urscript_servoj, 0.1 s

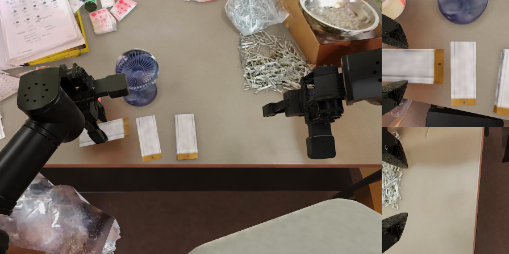R joints -87 -53 94 -99 39 -35 62, 510 -218 121, 34 0 -94, 0 100 0, 77. L joints -53 43 -54 -82 -22 38 -86, 527 284 59, 1 -13 -99, -99 -11 0, 57. Camera 135 64 815, 45 -3 -89, -8 -100 0
servoj([-1.5190, -0.9278, 1.6452, -1.7295, 0.6879, -0.6150, 1.0844]) # right
rq_move(41) # right
servoj([-0.9323, 0.7457, -0.9497, -1.4399, -0.3808, 0.6685, -1.4979]) # left
rq_move(99) # left

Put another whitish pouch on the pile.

servoj([-0.9351, 0.7560, -0.9480, -1.4357, -0.3687, 0.6132, -1.5023]) # left
rq_move(144) # left
